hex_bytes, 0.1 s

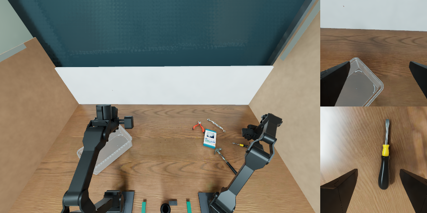R 572 799 408, -4 100 -3, 34 4 94, 61. L -239 554 432, -1 63 77, 100 0 1, 86. Camera 871, -2 72 69, 100 2 0

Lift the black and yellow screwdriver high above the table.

7F88378787EA7FE80E69D800800800800800800000
